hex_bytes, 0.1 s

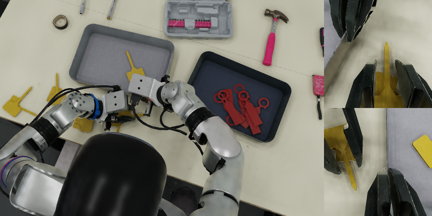R -55 889 319, -60 77 24, 26 -10 96, 3. L -82 909 276, 76 64 8, 11 -1 -99, 23. Camera 925, 0 95 31, 100 0 0

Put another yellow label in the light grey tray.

800800800800800800FFF7FD7FE80980180B7FEFFF
